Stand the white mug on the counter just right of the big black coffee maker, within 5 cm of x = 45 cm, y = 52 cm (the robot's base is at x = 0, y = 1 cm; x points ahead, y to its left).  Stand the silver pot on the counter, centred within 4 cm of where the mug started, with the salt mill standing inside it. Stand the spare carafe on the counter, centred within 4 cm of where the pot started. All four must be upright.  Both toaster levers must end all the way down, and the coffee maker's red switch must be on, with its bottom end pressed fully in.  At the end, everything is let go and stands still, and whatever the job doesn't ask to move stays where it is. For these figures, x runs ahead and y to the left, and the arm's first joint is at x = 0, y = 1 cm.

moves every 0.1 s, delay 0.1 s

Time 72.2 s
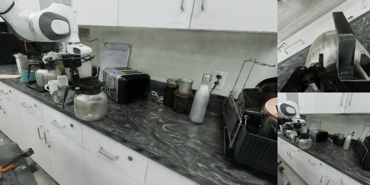C520 R431562404507600504453500588067e385445301

R495450494500500500505
R493441490499499500505
R489441481499499500521
R486445474499499500517
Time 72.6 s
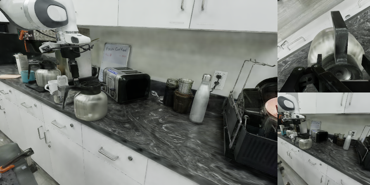C520 R429548403508600505453499588073e382445294

R489463478499499500515
R492479485499499501506
R495493491
R497502495
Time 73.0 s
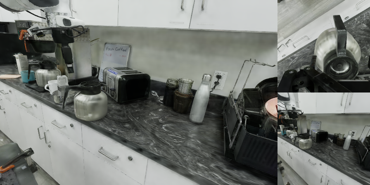C520 R427538398509599507453498588089e378447285

R498505496497499501500
R499505497497499501500
R499503498
hold
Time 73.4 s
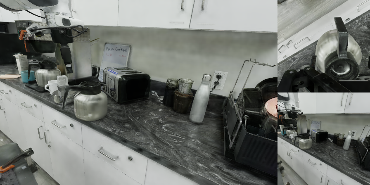C520 R427539397508600505453499588089e378447285

hold
hold
R500499502
R501498502
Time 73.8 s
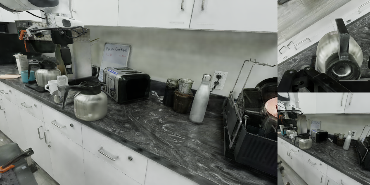C520 R426539397507600504452500588089e378447285

R501498502
R501498502
R501498502
hold
hold
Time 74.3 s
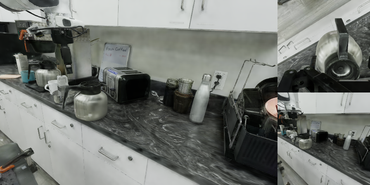C520 R426539398507600504452500588089e378447285

hold
hold
hold
hold
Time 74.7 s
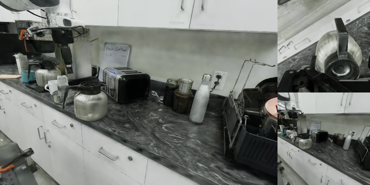C520 R427539398507600504452500588089e379447286

hold
hold
hold
hold
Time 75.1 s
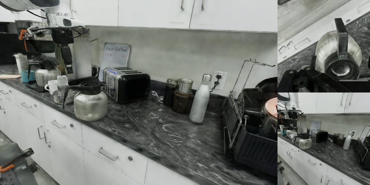C520 R427539398507600504452500588089e379447286

hold
hold
hold
hold
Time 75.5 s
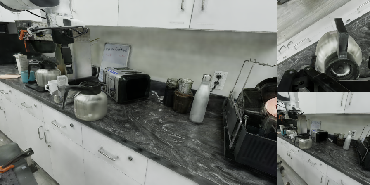C520 R427539398507600504452500588089e379447286

hold
hold
hold
hold
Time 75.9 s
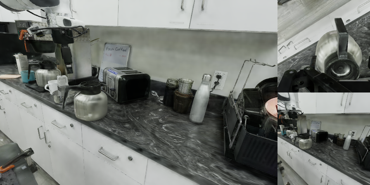C520 R427539398507600504452500588089e379447286

done
